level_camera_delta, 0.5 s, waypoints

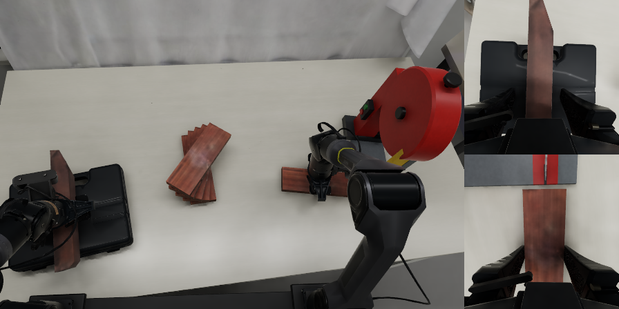R 333 849 352, 24 97 0, -6 1 -100, 70. L -315 779 222, -10 94 33, 97 2 26, 85. Camera 869, 9 89 44, 99 -10 0

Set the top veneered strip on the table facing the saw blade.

R500500500500500500529 L500500500500500500458
